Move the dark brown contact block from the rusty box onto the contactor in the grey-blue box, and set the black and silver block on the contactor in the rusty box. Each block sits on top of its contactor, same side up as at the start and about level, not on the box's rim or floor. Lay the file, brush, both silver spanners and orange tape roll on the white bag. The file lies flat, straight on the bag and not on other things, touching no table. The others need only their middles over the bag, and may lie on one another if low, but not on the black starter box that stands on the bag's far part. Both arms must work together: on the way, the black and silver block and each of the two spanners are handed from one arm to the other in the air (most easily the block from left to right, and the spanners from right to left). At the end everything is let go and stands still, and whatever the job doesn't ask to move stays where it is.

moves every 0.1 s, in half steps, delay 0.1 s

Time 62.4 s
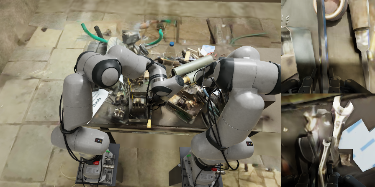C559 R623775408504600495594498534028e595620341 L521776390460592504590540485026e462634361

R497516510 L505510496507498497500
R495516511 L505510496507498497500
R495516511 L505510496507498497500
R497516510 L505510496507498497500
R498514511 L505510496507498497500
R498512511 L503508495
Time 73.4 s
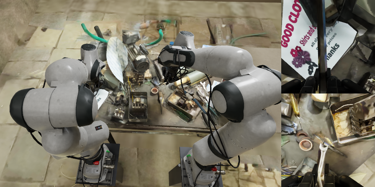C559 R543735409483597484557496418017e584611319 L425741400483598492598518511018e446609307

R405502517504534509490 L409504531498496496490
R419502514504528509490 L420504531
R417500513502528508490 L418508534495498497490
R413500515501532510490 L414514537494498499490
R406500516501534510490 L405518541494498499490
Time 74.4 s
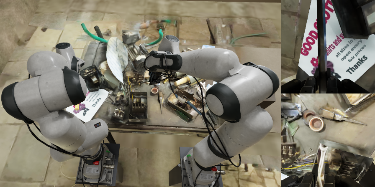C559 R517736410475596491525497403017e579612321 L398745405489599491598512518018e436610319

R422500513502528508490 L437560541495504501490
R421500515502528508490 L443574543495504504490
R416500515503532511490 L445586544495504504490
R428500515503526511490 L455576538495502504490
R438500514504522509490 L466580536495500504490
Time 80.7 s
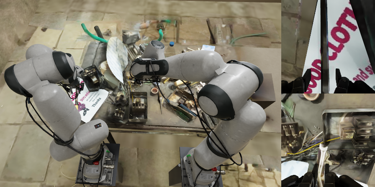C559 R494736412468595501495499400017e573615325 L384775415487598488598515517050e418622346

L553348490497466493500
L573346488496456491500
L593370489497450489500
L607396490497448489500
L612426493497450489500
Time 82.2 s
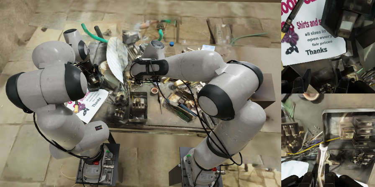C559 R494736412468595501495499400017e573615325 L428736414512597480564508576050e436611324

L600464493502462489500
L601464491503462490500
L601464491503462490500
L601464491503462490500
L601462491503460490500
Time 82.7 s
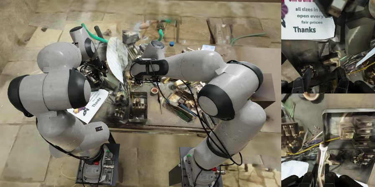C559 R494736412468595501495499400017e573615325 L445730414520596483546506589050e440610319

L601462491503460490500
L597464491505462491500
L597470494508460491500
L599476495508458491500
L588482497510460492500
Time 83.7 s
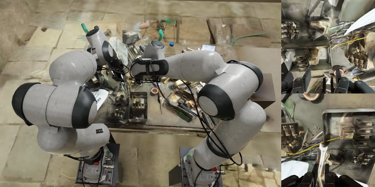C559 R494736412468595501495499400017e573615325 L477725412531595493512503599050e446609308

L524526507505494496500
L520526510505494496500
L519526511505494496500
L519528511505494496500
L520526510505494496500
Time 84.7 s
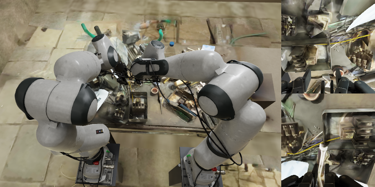C559 R494736412468595501495499400017e573615325 L482731412531595494511503599050e446609312

L508512510505496496500
L506508509505496496500
L505506510505496496500
L505506510505496496500
L505506510505496496500
L505506510505496496500
L505506510505496496500
L505504510507496497500
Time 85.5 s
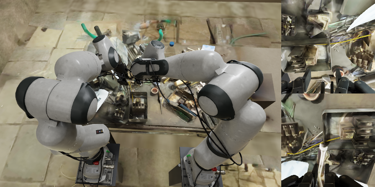C559 R494736412468595501495499400017e573615325 L483732412531595494511503599050e446609312

L505506508
L502504504
hold
hold
hold
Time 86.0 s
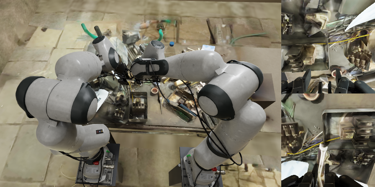C559 R494736412468595501495499400017e573615325 L483733412532595496509501600050e446609312

L501502503503500499460
L500502500501500498460
L498500499500502500460
L497500501500502500464
L497500501500502500474
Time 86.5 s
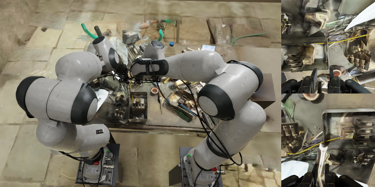C559 R494736412468595501495499400017e573615325 L484733413533595497508501600022e446609312

L497500501500502500484
L498500499500502500487
L498500499500502500487
L498500499500502500487
hold
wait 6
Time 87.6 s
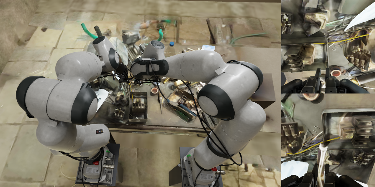C559 R494736412468595501495499400017e573615325 L484733413532595497509501600013e446609312

hold
R500500500500500500514
R502500501500500500513
R502500501500500500513
R502500501500500500505
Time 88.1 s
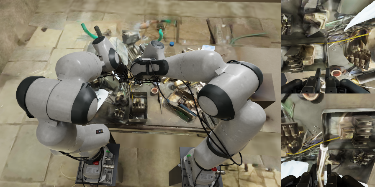C559 R494736412468595501495499400027e573615325 L483733413532595497510500599013e446609312

hold
hold
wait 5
R519480500
R539458498
R568454499501508498500 L482498503
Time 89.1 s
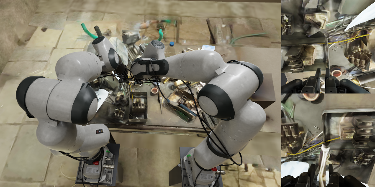C559 R494735412468595501495499400030e574614324 L483733412532595496509501600013e446609313

R591456497502516497500 L461498502
R604464491501520494500 L444498503
R611480483501526491500 L421500494501502498490
R612492482501530491500 L408504486502504497490
R611498483502532489500 L398506475503504495490
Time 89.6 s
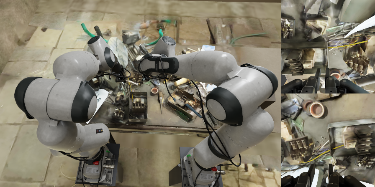C559 R509730415469595505484500401030e579612318 L477733413534594496507502600013e446609313

R582500484502524492500 L421504475503504495490
R581500491505526491500 L428504465502504492490
R585500495505528491500 L432504458505504489490
R597502498506532490500 L424508451504504486490
R579500497505524491500 L439504458505504489490
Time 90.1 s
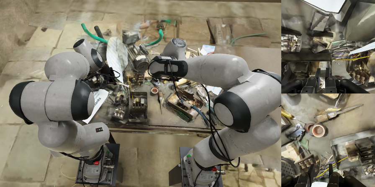C559 R525731415474596509469500405030e583610313 L461735409538592495506503600013e444609311

R581498498505526491500 L435506456505504489490
R584498497505528491500 L435506456506504487490
R594500499505532491500 L426508453505504484490
R574500498506524494500 L441506462506502487490
R578500498505526491500 L439508463504502486490
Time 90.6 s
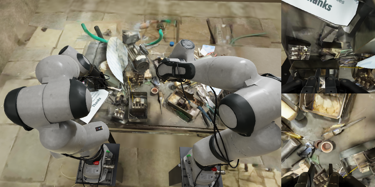C559 R540732416480597512454502411030e586609309 L448737402545589495506503600013e442609310

R583498499505528491500 L437512462505502484490
R593500501505532491500 L428516456503504483490
R573498500504524493500 L444516466504504486490
R575498499505524491500 L438526467504504486490
R580498499505526491500 L435534468501504487490
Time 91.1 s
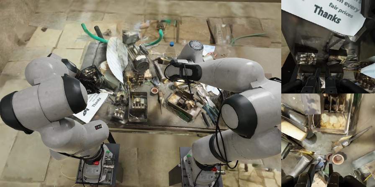C559 R555733417486598514441503419030e588609306 L436739396553585497504501600013e438609311

R592500500503530490500 L425542466502506485490
R573498500504524493500 L438536471500506488490
R574498501504526493500 L435542477500506488490
R577498500504528493500 L432548484500508488490
R589500500503530490500 L424556486499508486490
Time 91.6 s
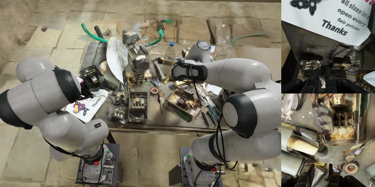C559 R569734418492599515430505429030e589609305 L426745391559581499502500600014e432609316

R571500499504524493500 L436548489500508488490
R571504499502524492500 L438560490498508487490
R574506498502528492500 L440570491499508486490
R584510500501532491500 L437580492500508484490
R566510500502524492500 L449566495500508488490
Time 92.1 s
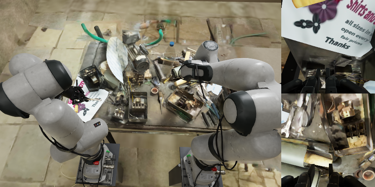C559 R584735418499599515419508441030e590609305 L416753388565576499502500600014e423613327

R566520500500524493500 L459570498501508491490
R568532499500528493500 L471572501501508494490
R577542500498532492500 L475576503502508497490
R582554501499532490500 L478572505504506498490
R581564502499532490500 L480566506
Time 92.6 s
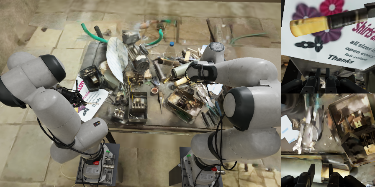C559 R598738417505599512411510456030e591609308 L411765387568573496504502600014e413619337

R575568504500532493500 L484558507
R551554505501524494500 L486542508
R544550505500522496500 L489534507506502501490
R540544508501518498500 L490526508505502503490
R528530512503514499500 L490520508505502503490
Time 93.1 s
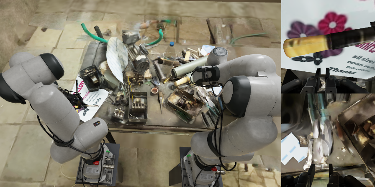C559 R611749415510599508405512471030e593610316 L410772387569572495504502600014e409623343

R518518516503508499500 L490516508505504503490
R506508518 L490514508506504501490
R499502518 L493514508506504501490
R497500517 L494514506506504501490
R498500515 L494514506
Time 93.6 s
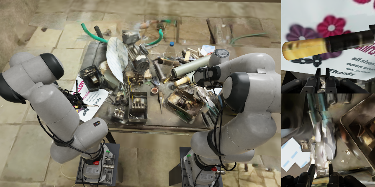C559 R614752415510599507404511475030e594611319 L409773387569572496504502600014e409623343

R496500514 L494514506
R497502512 L494512506
R497502512 L494512506
R495502511 L494512506
R495502511 L494512506
R495502511 L494512506
R495502511 L494512506
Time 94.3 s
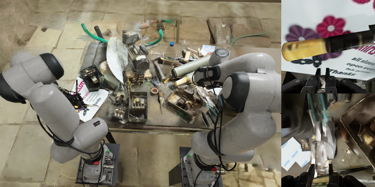C559 R614751415510599507404511476030e594611319 L409773387569572496505501600013e409624343

R495502511 L495510504
R497502510 L498506503
R497502505 L499504502
R496502502
hold
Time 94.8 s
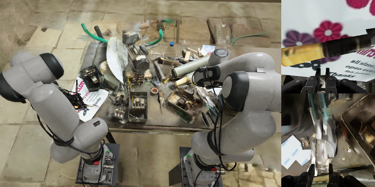C559 R614752416510599508404512475030e594611320 L408774388569573496506500600013e408624344

hold
hold
R497498501499484497493 L500500500500500500540
R499498502498466496493 L500500500500500500540
R500500500494436494495 L497470501500500500540
R501500498491410492500 L493440500500500500540
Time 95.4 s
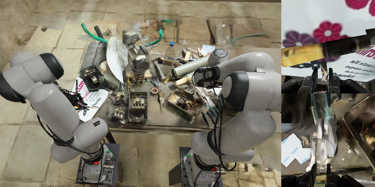C559 R613752417511599509406513467022e594611320 L408774388568573496506500600029e408624344

R501500498492426493500 L494438499500500500538
R501500498491422492500 L512420500498500503528
R502500497491414492500 L532410498496500507518
R502500497489404491500 L548404494494502510509
R502500497489400491500 L575420492493506515500
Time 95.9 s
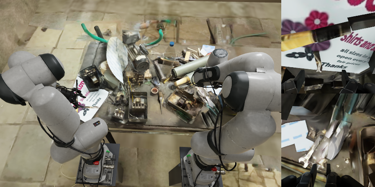C559 R613752417512599509434515427023e594611320 L408766392568573499505497600072e412621340

R502500497488398493500 L594438492492506516500
R502500497488398493500 L604458491493506519500
R502500497490420494500 L581476486493504519500
R502500497490422494500 L581482491496502518500
R502500497490416494500 L580482495497500520500
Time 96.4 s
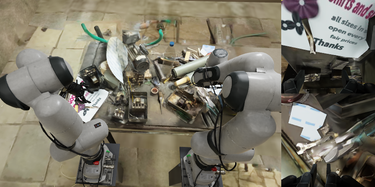C559 R613752417512599510485511402023e594611320 L423758395562578495511499599072e423614332

R502500497488406493500 L589482500499500521500
R502500497490424497500 L574482498499500518500
R502500497489422495500 L578482498500500519500
R502500497489416495500 L579482501500500519500
R503500495487408494500 L587482504500500519500
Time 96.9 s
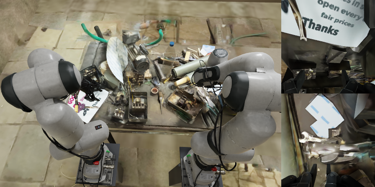C559 R613752417513599510534506406023e594611320 L438756398554584493514499599072e431612328

R503500495489426495500 L571482499500498516500
R501500494489424495500 L573482500501498517500
R501500494489420495500 L573484500500498519500
R501500494487410494500 L582484503502498520500
R501500494489428495500 L567484501501498517500
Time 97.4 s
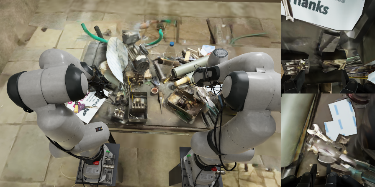C559 R613752417512599511575498433023e594611320 L452754402547588492517500599072e437611324

R501500494489432495500 L569484502501500517500
R502500492489432495500 L571484503503500518500
R502500492489428495500 L577484507502500520500
R501500494490442497500 L562486505501500517500
R503498495490450497500 L565484509502500520500
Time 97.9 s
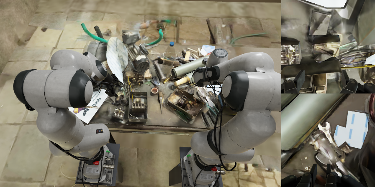C559 R613752417512599512595492470023e594612320 L468753405540592493519499598072e441610323

R503498495492454498500 L564484513502500520500
R503498495490454497500 L573482519503502523500
R502498492492462498500 L561486516502502520500
R510512492492470498500 L564488518502502520500
R518524490490476497500 L568492523502502520500
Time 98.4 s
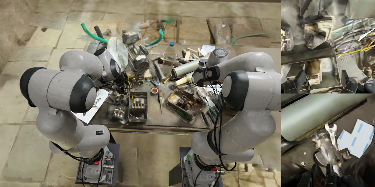C559 R613752417512599512599489494023e594612321 L482750407531595494522499598072e444610322

R527534491491478495500 L578494526502502520500
R527530493493482496500 L565498523502500515500
R531530495493484496500 L570502527502500515500
R532526498496484495500 L572506528503500518500
R532526498496484495500 L582508531504502521500
